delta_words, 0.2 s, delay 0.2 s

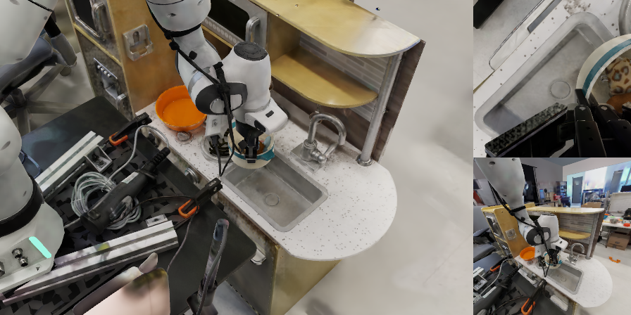R 36 974 803, 2 100 0, 2 0 100, 4. Camera 1136, 0 77 64, 100 0 0

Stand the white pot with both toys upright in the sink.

R right 70 down 4 near 57 ccw 20 tipleft 1 close 4
